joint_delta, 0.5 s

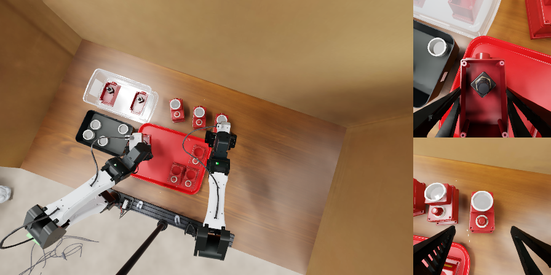R joints 10 109 76 -15 1 -1, 496 -155 111, 64 12 -76, 19 -98 0, 93. L joints -22 83 48 -35 -22 -41, 302 187 84, 43 21 -88, 38 -93 -3, 67. Camera 365 -132 944, 10 4 -99, 34 -94 0

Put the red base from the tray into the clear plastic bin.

R501502491510500500491 L503461663338503509459
